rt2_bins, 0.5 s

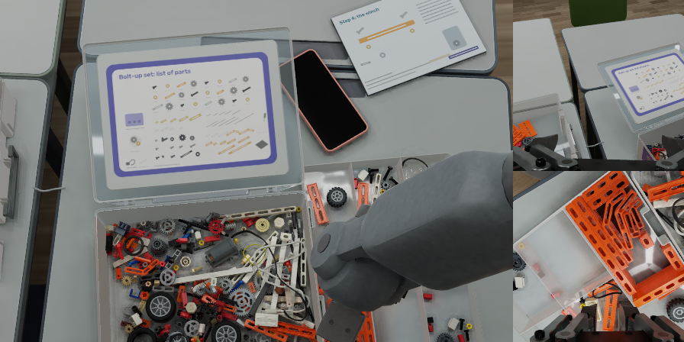R 341 -100 86, 16 -21 -97, 55 83 -9, 23. L 304 438 322, 76 -31 -57, -39 -92 -1, 101. Camera 117 82 1223, 32 -2 -95, -6 -100 0

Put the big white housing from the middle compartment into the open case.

0 131 116 121 120 129 147 194 128 128 128 128 128 128 0
